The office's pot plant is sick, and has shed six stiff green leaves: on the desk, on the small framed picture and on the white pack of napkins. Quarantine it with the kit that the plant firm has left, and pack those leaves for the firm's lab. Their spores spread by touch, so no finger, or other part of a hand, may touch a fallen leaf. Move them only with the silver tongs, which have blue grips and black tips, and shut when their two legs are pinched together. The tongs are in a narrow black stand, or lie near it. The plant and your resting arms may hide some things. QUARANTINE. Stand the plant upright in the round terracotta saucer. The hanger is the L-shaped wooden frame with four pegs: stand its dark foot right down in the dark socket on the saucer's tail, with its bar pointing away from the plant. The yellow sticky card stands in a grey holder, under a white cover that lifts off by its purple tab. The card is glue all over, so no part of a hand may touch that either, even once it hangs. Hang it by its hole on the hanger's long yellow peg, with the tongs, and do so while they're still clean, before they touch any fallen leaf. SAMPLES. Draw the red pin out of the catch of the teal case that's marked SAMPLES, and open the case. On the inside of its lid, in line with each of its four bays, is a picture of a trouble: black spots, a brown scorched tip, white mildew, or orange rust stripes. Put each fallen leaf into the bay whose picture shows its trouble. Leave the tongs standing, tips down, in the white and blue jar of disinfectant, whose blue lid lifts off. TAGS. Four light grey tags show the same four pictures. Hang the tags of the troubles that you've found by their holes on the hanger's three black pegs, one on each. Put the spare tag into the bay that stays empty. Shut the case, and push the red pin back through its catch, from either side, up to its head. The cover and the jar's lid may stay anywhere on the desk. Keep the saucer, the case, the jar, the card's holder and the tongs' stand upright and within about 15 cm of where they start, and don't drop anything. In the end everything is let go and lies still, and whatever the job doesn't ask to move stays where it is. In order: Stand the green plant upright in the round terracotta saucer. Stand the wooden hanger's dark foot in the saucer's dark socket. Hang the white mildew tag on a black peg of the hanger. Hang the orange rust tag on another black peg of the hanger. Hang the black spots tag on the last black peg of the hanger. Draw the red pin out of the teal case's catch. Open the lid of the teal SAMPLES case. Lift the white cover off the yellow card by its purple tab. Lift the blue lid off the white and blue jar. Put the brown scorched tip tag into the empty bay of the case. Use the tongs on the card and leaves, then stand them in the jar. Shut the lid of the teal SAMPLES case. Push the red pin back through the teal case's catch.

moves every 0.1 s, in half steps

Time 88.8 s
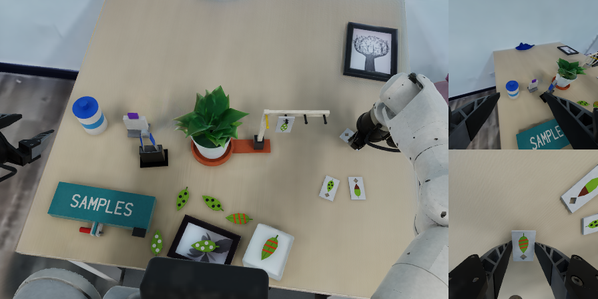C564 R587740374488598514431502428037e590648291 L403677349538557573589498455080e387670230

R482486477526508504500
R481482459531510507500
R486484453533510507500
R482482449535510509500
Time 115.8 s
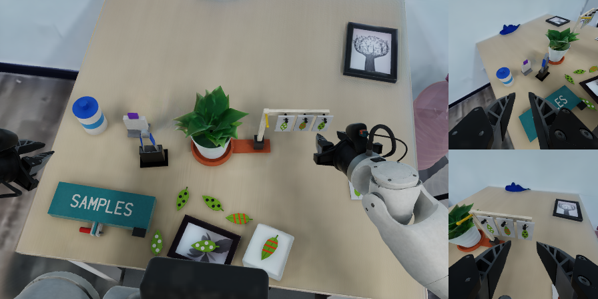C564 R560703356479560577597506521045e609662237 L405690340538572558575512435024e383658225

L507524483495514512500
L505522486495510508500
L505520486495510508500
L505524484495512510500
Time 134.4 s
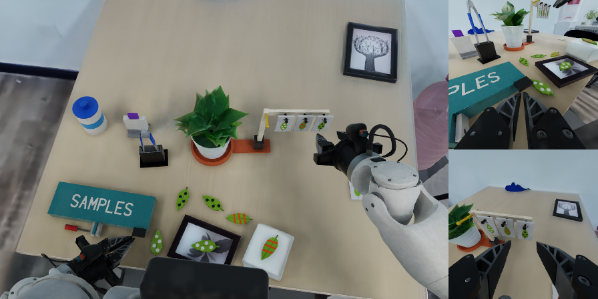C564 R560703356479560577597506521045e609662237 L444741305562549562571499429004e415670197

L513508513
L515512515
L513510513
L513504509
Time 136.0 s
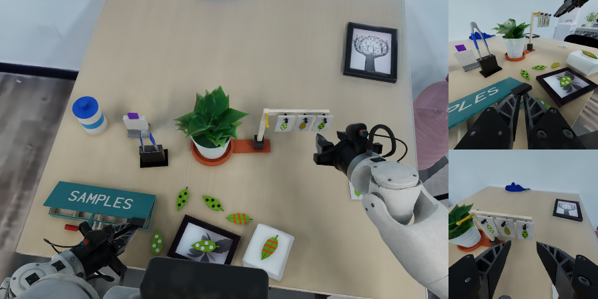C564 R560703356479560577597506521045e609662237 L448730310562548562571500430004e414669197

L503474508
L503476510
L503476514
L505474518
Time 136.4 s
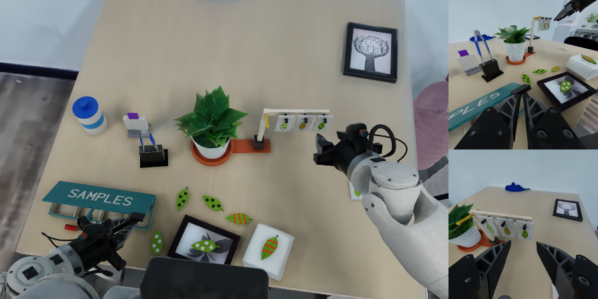C564 R560703356479560577597506521045e609662237 L448726313562549562571499430004e413669198

L505476516
L503476518
L504478522
L506476524
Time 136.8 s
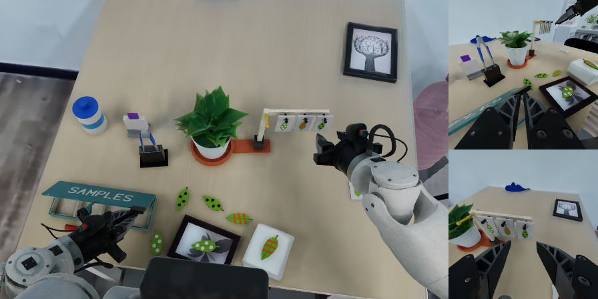C564 R560703356479560577597506521045e609662237 L449722316562549562571499430004e412671200

L504480520
L504482522
L504482526
L506480528
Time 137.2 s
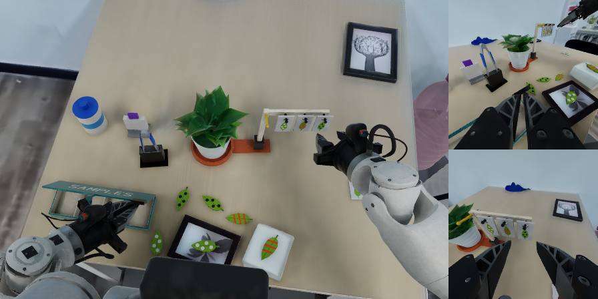C564 R560703356479560577597506521045e609662237 L449719321562549562571499430004e410673203

L506484522
L506486524
L508488527
L508488529
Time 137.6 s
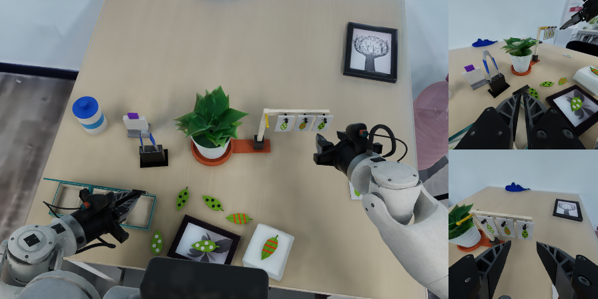C564 R560703356479560577597506521045e609662237 L450717326562549562571500430004e408676207

L506492524
L504494524
L504496526
L506496530
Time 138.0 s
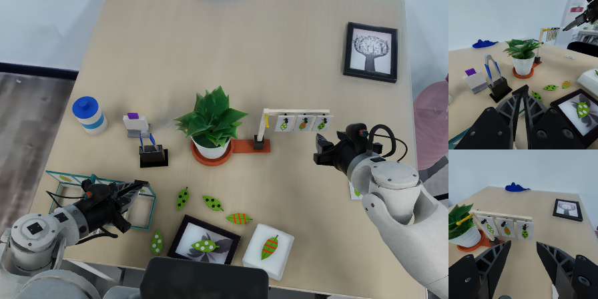C564 R560703356479560577597506521045e609662237 L451716331562548562571500430004e406680212

L506498524
L506500524
L504502524
L504502524
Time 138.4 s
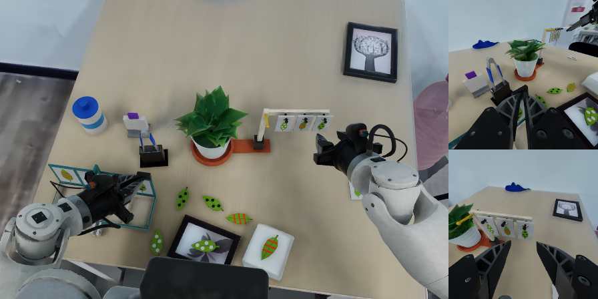C564 R560703356479560577597506521045e609662237 L452716336562548562571500429004e405682217

L504502522
L503502514
L503504514
L503506514
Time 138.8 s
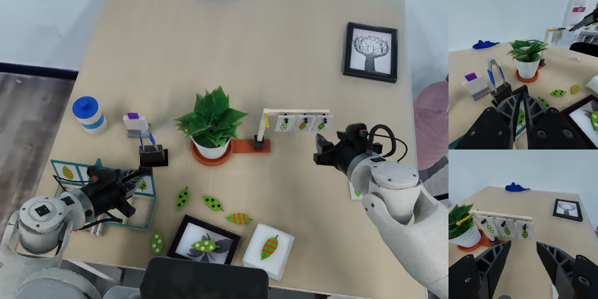C564 R560703356479560577597506521045e609662237 L452717339562548562571500429004e404684220

L503504514
L503504514
L503504508
L498500500
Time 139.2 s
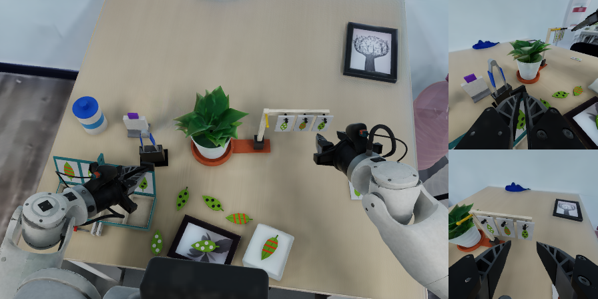C564 R560703356479560577597506521045e609662237 L453717341562548562571500429004e404685222

L494496495
L491496493
L493494493
L496494494
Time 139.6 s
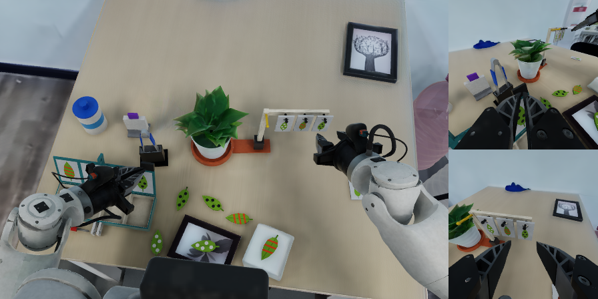C564 R560703356479560577597506521045e609662237 L451717340562548562571500430004e404684221

L496494494
L495494492
L495494492
L497494492
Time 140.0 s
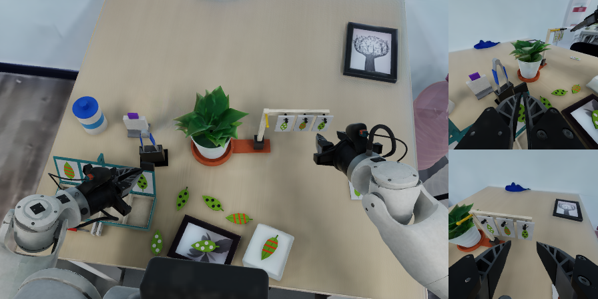C564 R560703356479560577597506521045e609662237 L450716339562548562571500430004e403684220

L497492492
L495492492
L495494492
L498496494
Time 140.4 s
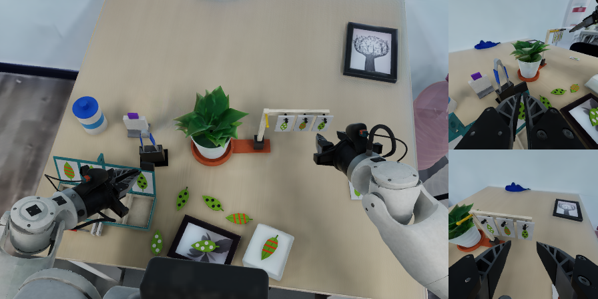C564 R560703356479560577597506521045e609662237 L449715338562549562571500430004e403683219

L500498496
hold
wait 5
L496488502498506504500
L491478507497512510500
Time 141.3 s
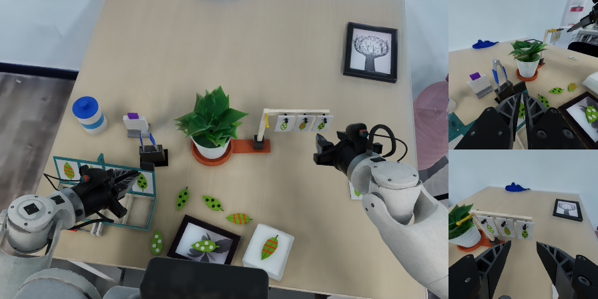C564 R560703356479560577597506521045e609662237 L449714337563549560570499428004e402682219

L487472513497514514500
L489476511499512512500
L489480515499512510500
L486484521497512510500
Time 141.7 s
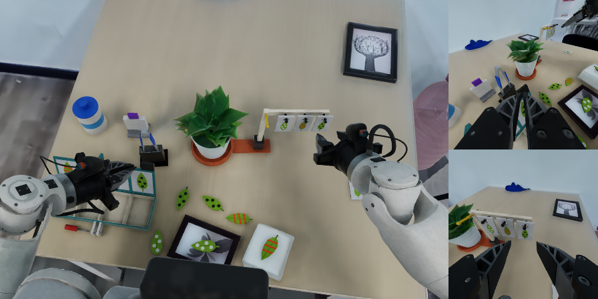C564 R560703356479560577597506521045e609662237 L447709339564556552561504421004e394679228

L482484526497512512500
L484484525497514512500
L489490517499510508500
L490496521499508508500
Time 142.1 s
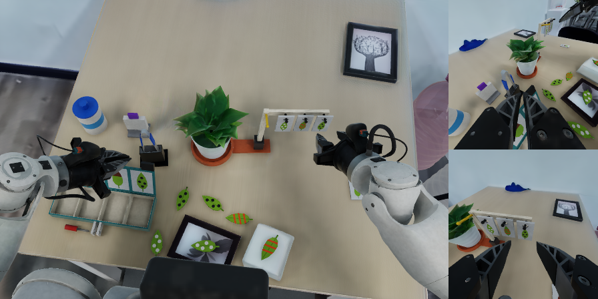C564 R560703356479560577597506521045e609662237 L444707343564561546555506416004e388676236

L492500525497510508500
L490498529497512510500
L488500529497514510500
L490500525499512508500
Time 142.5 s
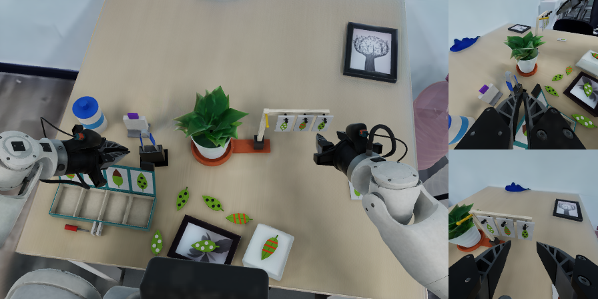C564 R560703356479560577597506521045e609662237 L443707348564567538545508411004e383670247

L492502527499510508520
L494504527497510510520
L491504531497512512511
L493504531497514510500
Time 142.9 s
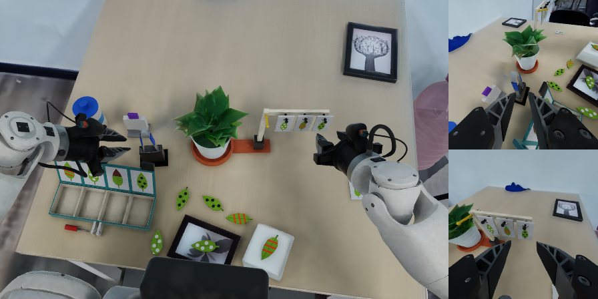C564 R560703356479560577597506521045e609662237 L442708352562571532538508408023e380665256

L492504529499510508500
L492504529499508510500
L492506529497510512500
L493504533499512510500
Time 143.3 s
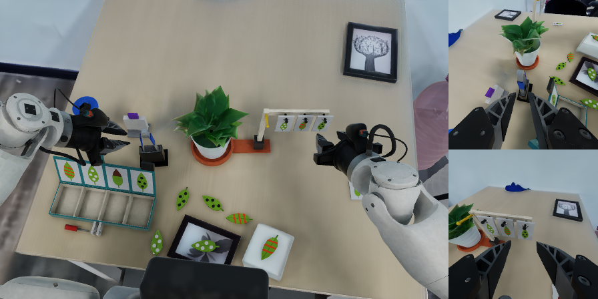C564 R560703356479560577597506521045e609662237 L441710358559577524529508405023e381663266

L495502535499512510500
L497502530499510510500
L497500532499508508500
L497504532497508510500
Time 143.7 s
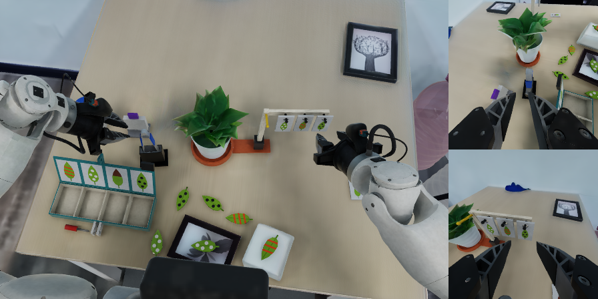C564 R560703356479560577597506521045e609662237 L440711363555581518520508402023e384664275

L497504534497510510500
L499502534499510510500e516486549
L497502530499508510500e511480541
L494502529497508510500
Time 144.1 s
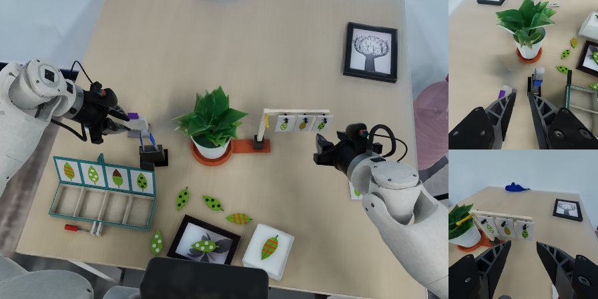C564 R560703356479560577597506521045e609662237 L440712369550585512512507401023e388663285

L497504530497508510500
L499504530497508510500
L498502528497508510500e517478541
L498502526497506508500e515472539
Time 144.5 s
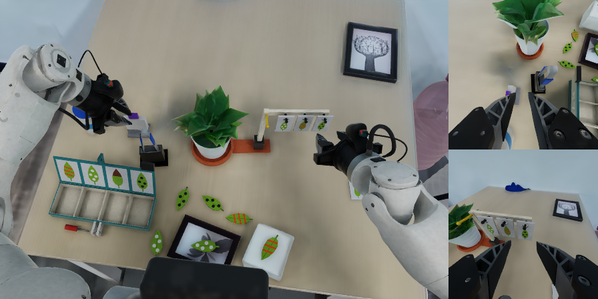C564 R560703356479560577597506521045e609662237 L440713373546589507506505400023e392661292

L496500520499504508500
L498500518499504506500
L498502518499504506500
L498502518499502506500e512476525
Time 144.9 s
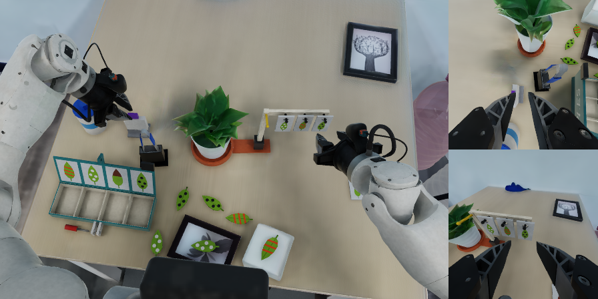C564 R560703356479560577597506521045e609662237 L440714377542591504502503400023e396659298

L499500516497502506500e508470523
L493500517499504508500
L497500514499504506500
L497502512
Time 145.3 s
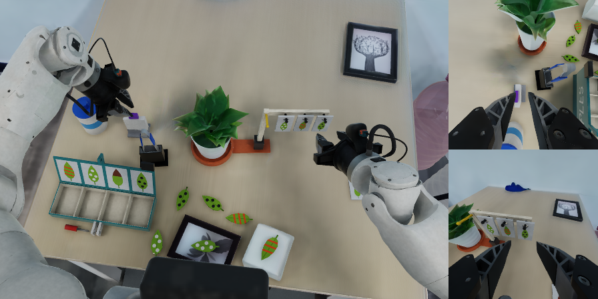C564 R560703356479560577597506521045e609662237 L440714380538592501499502400023e398655302

L497500512498502504500
L495500510e507474515
L497500510500502504500e503472514
L489504509
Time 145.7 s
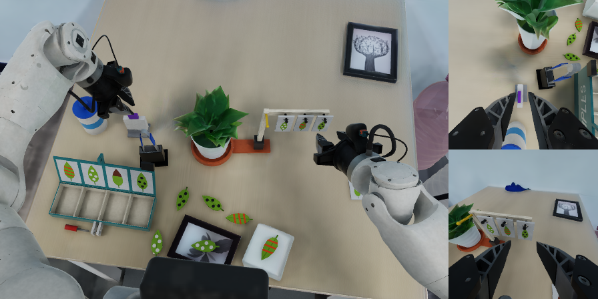C564 R560703356479560577597506521045e609662237 L440715381536593500497501400023e399652304

L495506506
L499508506
L497508506498500502500e505484510
L496510504e505482510
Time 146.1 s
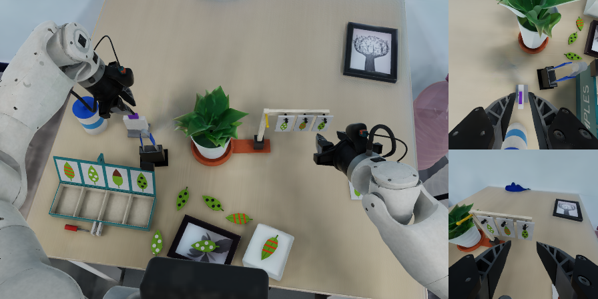C564 R560703356479560577597506521045e609662237 L440716382536593499497500400023e400651305

L493508507
L497508506
L498504504
L496502502
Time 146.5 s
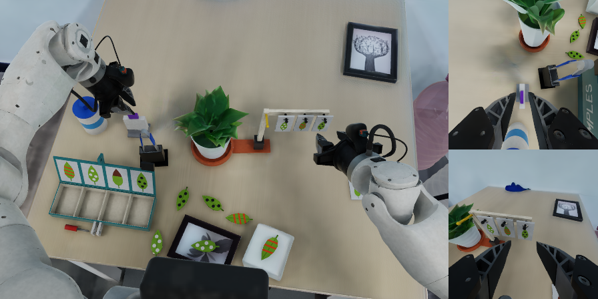C564 R560703356479560577597506521045e609662237 L440717383535594499497500400023e401650306

L496500502
L496500502
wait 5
L498512500498500502500
L498522500
L500526500
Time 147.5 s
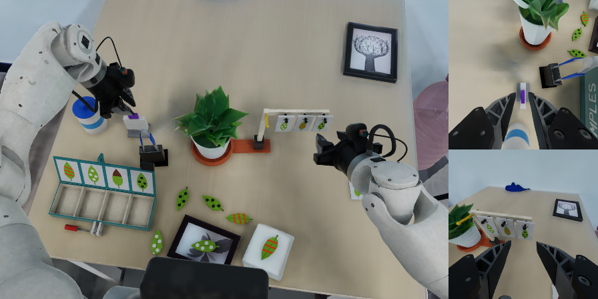C564 R560703356479560577597506521045e609662237 L440720383535594499497500400023e402651307

L498526498
L498524496
L500522496e500494502
L500520498e500490502
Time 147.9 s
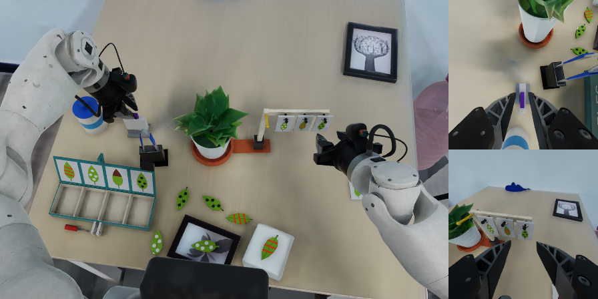C564 R560703356479560577597506521045e609662237 L440724383535594499497499400023e403651307

L494514499
L498508500
L502508498
L502506498
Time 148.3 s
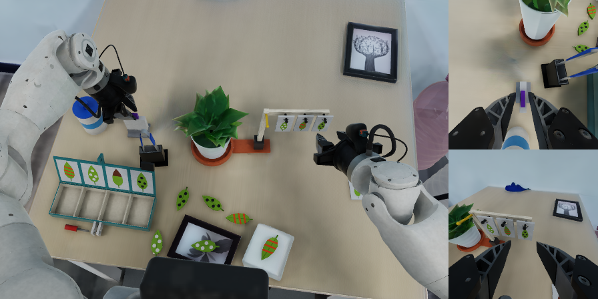C564 R560703356479560577597506521045e609662237 L439726383534594499497500400023e403651307

L502506498
L502504498500500500476
L500502498500500500476
L500502496498500500490
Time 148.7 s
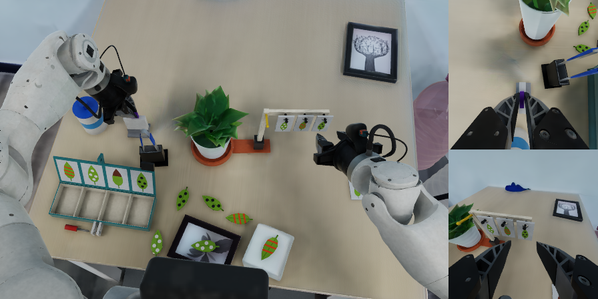C564 R560703356479560577597506521045e609662237 L440726383534594499497500400007e403651307

L498502496498500500493
L500502498500500500493
L500502498500500500493
L500490498
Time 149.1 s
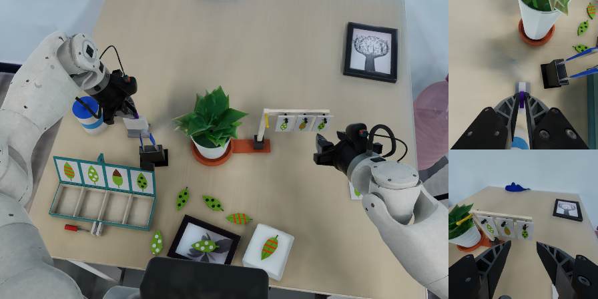C564 R560703356479560577597506521045e609662237 L440726383534594498497499400007e403651307

L500478500
L500472502e492476501
L500468504e492474501
L496468502
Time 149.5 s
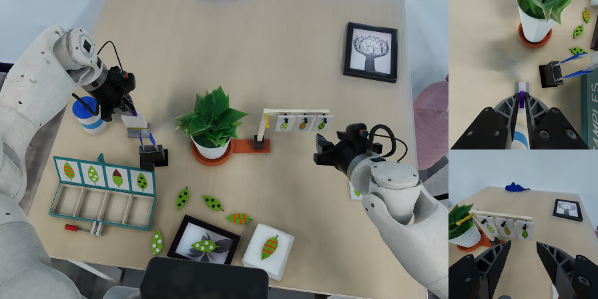C564 R560703356479560577597506521045e609662237 L439721383534594498497499400007e402647307

L502470502
L502470502
L502466502
L502468504
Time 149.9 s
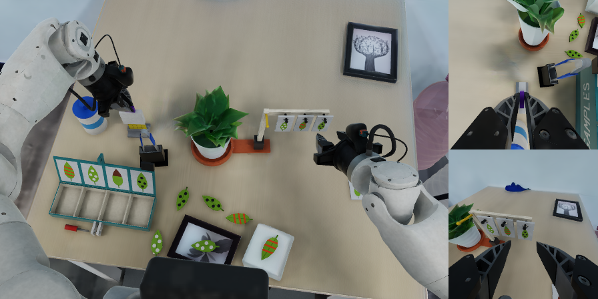C564 R560703356479560577597506521045e609662237 L439716383534594498497499400007e401645307

L502468504
L502466502e494472501
L502468504e494472501
L496482504
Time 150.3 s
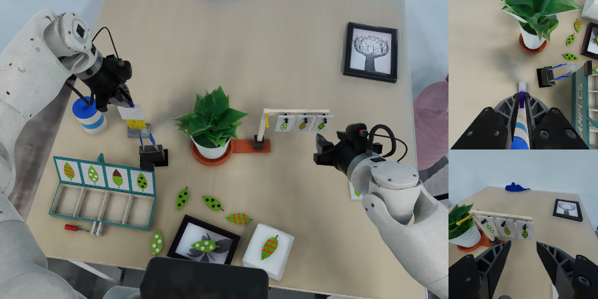C564 R560703356479560577597506521045e609662237 L439711383534594498497499400007e400642307

L500492502
L500496500
L500496500
L502496500
L502496500
hold
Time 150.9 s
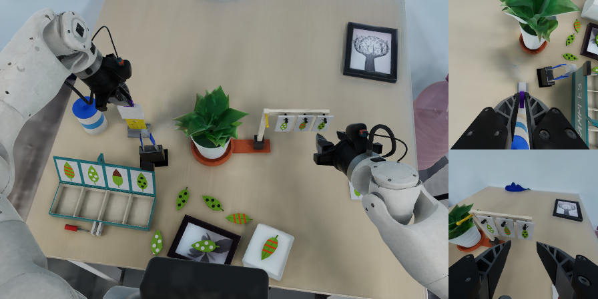C564 R560703356479560577597506521045e609662237 L439710383534594498497499400007e400641307

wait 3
L509494509502500500493
L515490517504502498493
L520490522506502498493
L520490522506502498493
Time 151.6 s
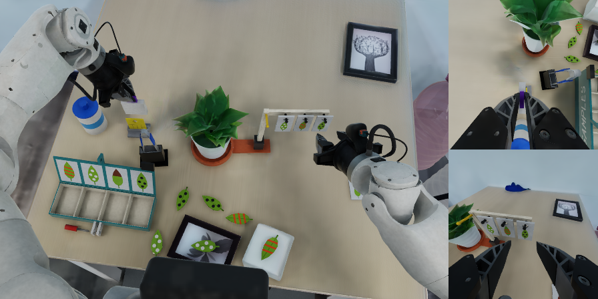C564 R560703356479560577597506521045e609662237 L442709386535594500496502400007e402641309

L524494520
L526500518504502498493
L526504518506502498493e515492511
L525504516e515490511
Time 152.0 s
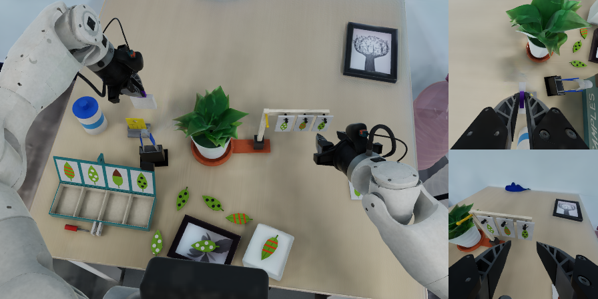C564 R560703356479560577597506521045e609662237 L448709389537593502495505400007e405640311

L515504511502502500493
L517508509
L519516506
L524520504
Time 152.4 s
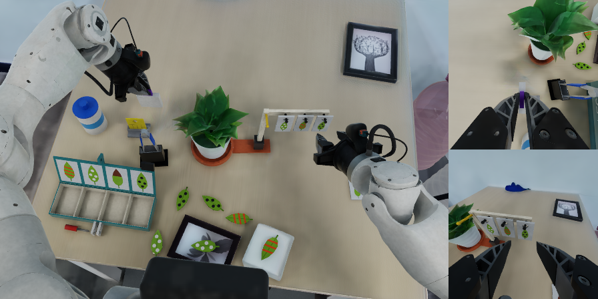C564 R560703356479560577597506521045e609662237 L451710391537593503494506400007e408641313

L524520504
L518518504
L518520502
L518524500
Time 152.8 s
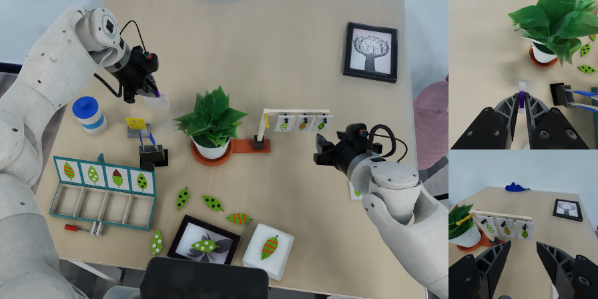C564 R560703356479560577597506521045e609662237 L455713392538593503494506400007e411642314

L520526496
L520526496498498502493
L518522498e515498509
L518522497496500502493
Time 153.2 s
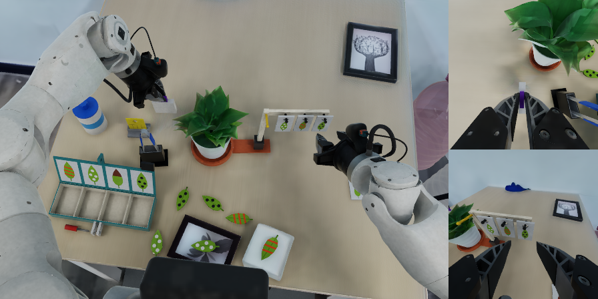C564 R560703356479560577597506521045e609662237 L459718391537593502495504400007e413643315

L512520499
L516520499496498502493
L514522497
L514522497496498502493
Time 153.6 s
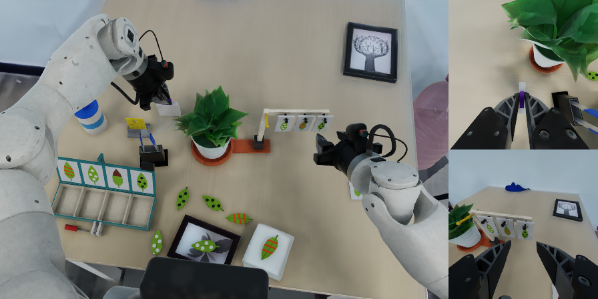C564 R560703356479560577597506521045e609662237 L462721391535593501496502400007e416644317

L510518497
L508516497
L506518498498500502493
L506518498
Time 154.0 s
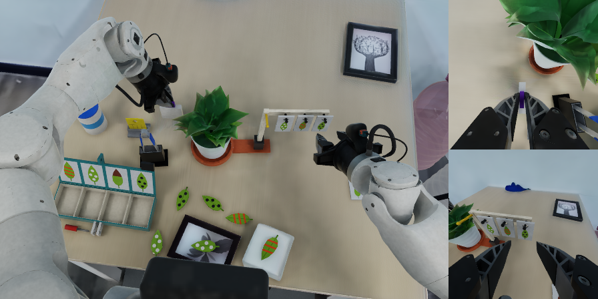C564 R560703356479560577597506521045e609662237 L464724391535594500496501400007e418645317

L506516498498500502493
L502516498
L502514498498498500493
L500512500
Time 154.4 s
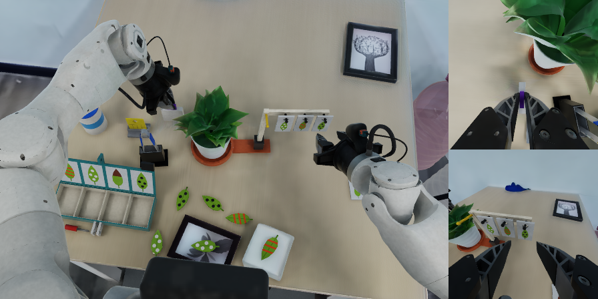C564 R560703356479560577597506521045e609662237 L464726390534594499497500400007e420646318

L502512500
L502512498
L502512500
L500512500
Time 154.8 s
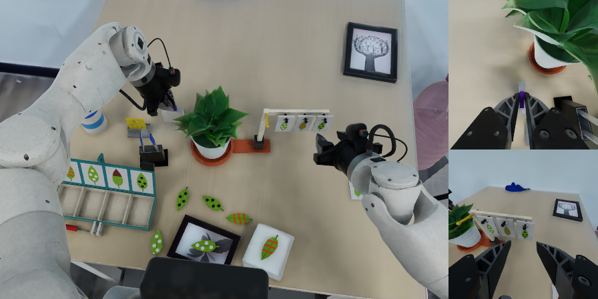C564 R560703356479560577597506521045e609662237 L465728390534594499497500400007e420647318

L500514500
L500514500
L502512500
L502512500
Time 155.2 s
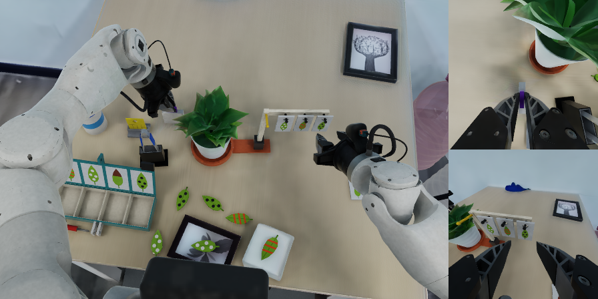C564 R560703356479560577597506521045e609662237 L465730390534594499497500400007e421648318

L502512498
L500510498
L500506498
L500504500
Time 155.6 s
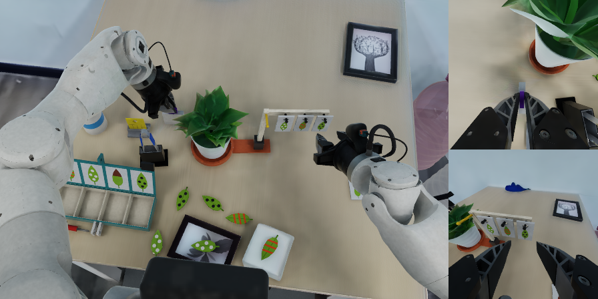C564 R560703356479560577597506521045e609662237 L465731390534594499497500400007e421648318

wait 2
L502504498
hold
L500502500500500502517
L500502500500500502517
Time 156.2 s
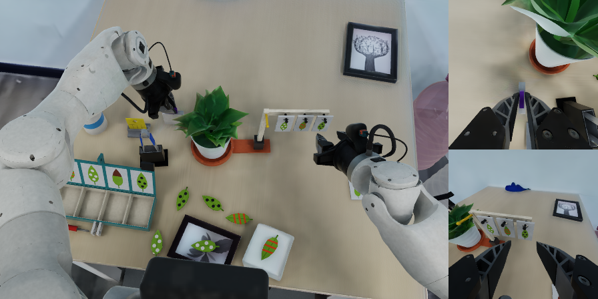C564 R560703356479560577597506521045e609662237 L465731390534594499497500400015e422648318

L500500500500502500513
hold
hold
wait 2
L500488500
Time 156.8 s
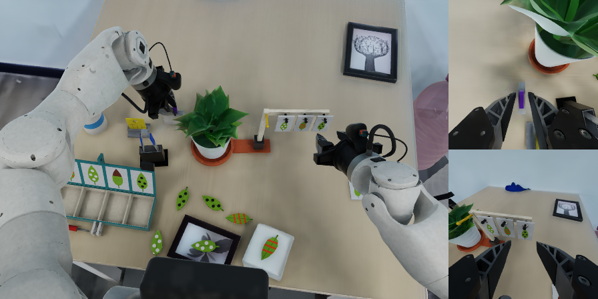C564 R560703356479560577597506521045e609662237 L465731390534594498497500400023e422648318

L500476500
L500468502
L500466502
L500466502
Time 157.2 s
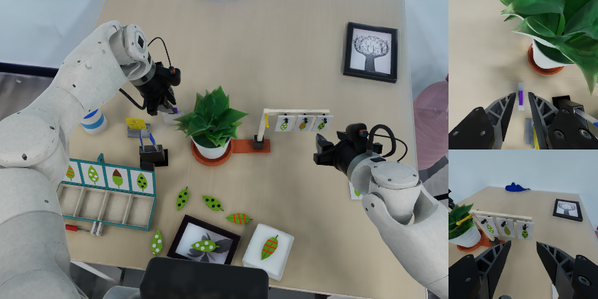C564 R560703356479560577597506521045e609662237 L465726390534594498496499400023e420646318

L500468504
L500480504
L500492502
hold
